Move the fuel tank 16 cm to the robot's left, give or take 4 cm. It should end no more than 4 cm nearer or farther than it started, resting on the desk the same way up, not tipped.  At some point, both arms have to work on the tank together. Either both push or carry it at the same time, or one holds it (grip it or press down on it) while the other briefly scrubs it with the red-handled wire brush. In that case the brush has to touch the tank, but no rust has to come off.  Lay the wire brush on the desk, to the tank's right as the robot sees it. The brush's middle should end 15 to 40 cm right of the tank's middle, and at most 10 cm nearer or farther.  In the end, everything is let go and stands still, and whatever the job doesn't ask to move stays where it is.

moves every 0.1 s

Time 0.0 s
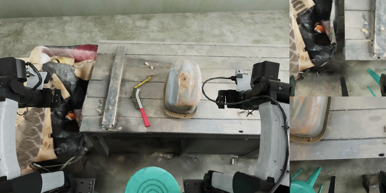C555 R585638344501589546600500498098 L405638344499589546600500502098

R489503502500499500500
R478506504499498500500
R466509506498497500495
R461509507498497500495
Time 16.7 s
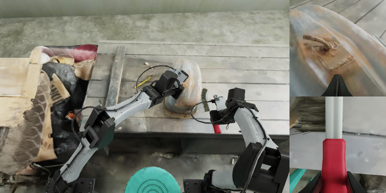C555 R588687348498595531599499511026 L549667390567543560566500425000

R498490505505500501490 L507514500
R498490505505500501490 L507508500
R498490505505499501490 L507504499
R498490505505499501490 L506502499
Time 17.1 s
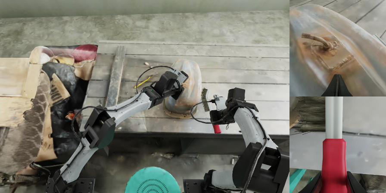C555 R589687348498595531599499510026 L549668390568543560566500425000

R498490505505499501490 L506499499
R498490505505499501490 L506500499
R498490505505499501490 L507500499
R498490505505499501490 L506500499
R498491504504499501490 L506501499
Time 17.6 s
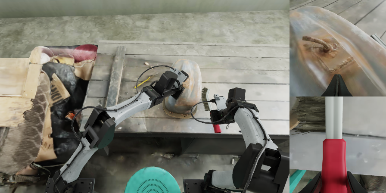C555 R589686349498594533599499510026 L549667390568542560566500425000

R498493504503500501490 L506503499
R498495503 L506503499
R498495503 L506503499
R498495503 L506502499
R498495503 L506502499
R498495503 L506503499
R498495503 L506503499
R498495503 L506502499
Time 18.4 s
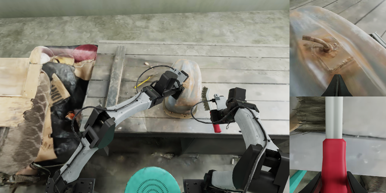C555 R588686349497594534599499510026 L549667390568543560566500425000

R499496503 L506503499
R500497502 L506503499
R500497502 L506503499
R500497502 L506503499
R500497502 L506503499
R500497502 L506503499
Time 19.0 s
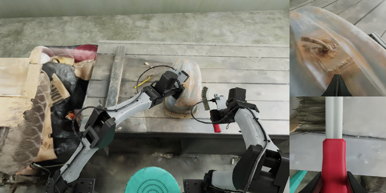C555 R588685349497594534599499510026 L550667390568542560566500425000

R500497502 L504502499
R500497502 L502501500
R500497502
R500498502
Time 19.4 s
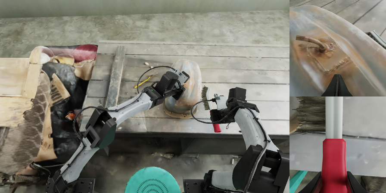C555 R588685349497594535600499510026 L551668390569543559565500424000

R500498502
hold
hold
hold
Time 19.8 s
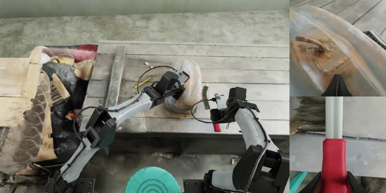C555 R588684350497594535600499510026 L551668390569542559565500424000

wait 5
R494501509 L501514500
R489501519500498500490 L501529500
R490502533 L500537500
R492505542 L498543499
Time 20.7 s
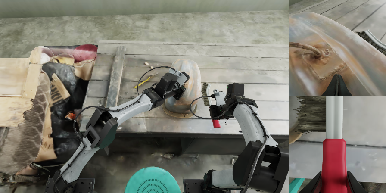C555 R588683356499594535600498508026 L552667391571536561565500424000

R493507537499497502490 L496546497495500505500
R490506532500497502490 L495547496494500507500
R487505529501496503490 L494548495493499508500
R485505512500496503490 L493550495492499509500
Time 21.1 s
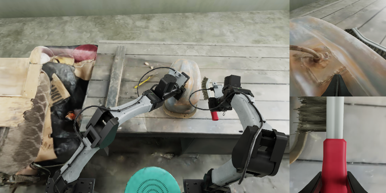C555 R589683365501593536600497506026 L553667391573531561564500424000

R484506496500495503490 L492551495492499509500
R481507475499495503490 L492552495491499510500
R479507460499495503490 L492553495491499510500
R479506460498494503490 L492554495491499511500
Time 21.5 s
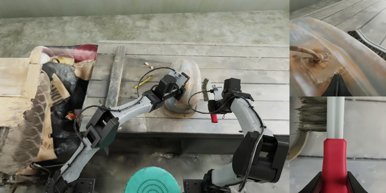C555 R588683360501593538600497505026 L553667391573530561564500423000

R480506465498494503490 L491555495491499511500
R481509470497493503490 L491556495491499511500
R485512485496494503490 L491558494490499511500
R488511501496494503490 L491559494490499512500
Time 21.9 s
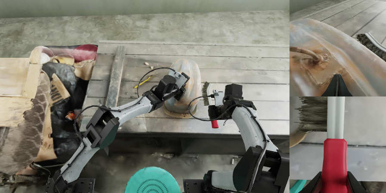C555 R586682354501592539600496505026 L554667391573529561564500423000

R492511520496494503490 L491560494490499512500
R494511534496494503490 L490561494490499512500
R494509532497494503490 L490561494489499512500
R492508528498494503490 L490560494489499513500
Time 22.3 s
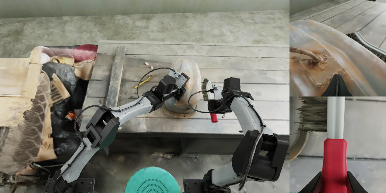C555 R588683363501593536600497505026 L554667391574528561564500423000

R491506524499494503490 L490559494489499513500
R488506509499494503490 L490557494489499513500
R486508492498494503490 L490556494489499513500
R483509472498494503490 L490555493489499513500
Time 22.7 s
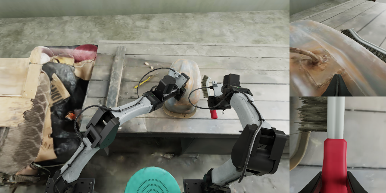C555 R588683366501593537600497506026 L554667391574528561564500423000

R480508457498494503490 L490554493489499513500
R480507457497494503490 L490554494489499513500
R481506463497493503490 L490553494489498513500
R482510468496493503490 L490552494489498513500
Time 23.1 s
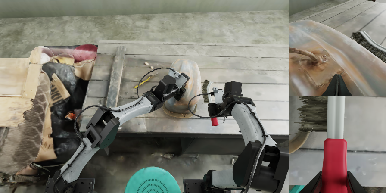C555 R587682356502592539600496505026 L554667391574528561564500423000

R485512484495493503490 L490550494489498513500
R488512499495494504490 L489549495489499513500
R492512519496494504490 L490548494489499513500
R494511533496494504490 L490547494489499513500
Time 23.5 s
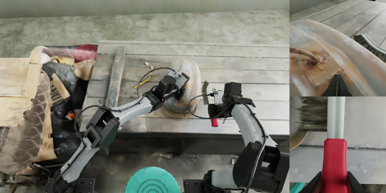C555 R587683357501593537600496505026 L554667391574528561564500423000

R494510532497494503490 L490547494489498513500
R493507528498494503490 L490545494489498513500
R492506524499494503490 L490544494489498512500
R497507525498496503490 L487531492490499512500
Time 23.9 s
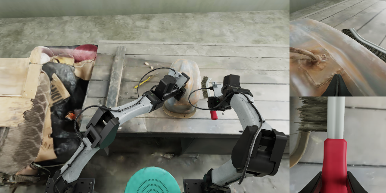C555 R588683367501593537600497506026 L554667391574529561564500423000

R502510525497498503490 L485517491490499512500
R507513524496499503490 L483503488490499512500
R512515522496501502490 L481489486491498511500
R517515520495503502490 L479475485492498509500
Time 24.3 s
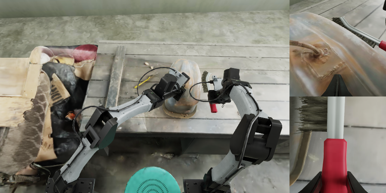C555 R591683377499593538600499507026 L552668389572538559564500423000

R514515513495503501490 L482471488495498506500
R517517512494504501490 L482457489497498503500
R520520511494506500490 L481444489
R523522515493507500490 L479434488
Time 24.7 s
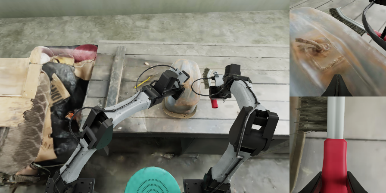C555 R595684384499593538600500505026 L549663387569544557564500423000

R519521509493506500490 L481439489
R516526505494506500490 L472447486500497499514
R513530501494506500490 L462458484499496501513
R514534503494506500490 L454466482497494503510
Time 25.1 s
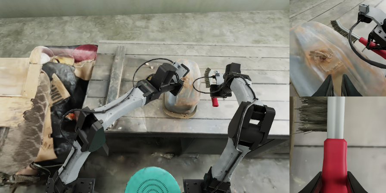C555 R597688388499593536600500502026 L544649383570543557564500423013

R514531503495505499490 L460474487497494502500
R512530502496505499490 L456481490497493502515
R510528500497504498490 L452490490496492503515
R509530499498504498490 L445495487495491504507
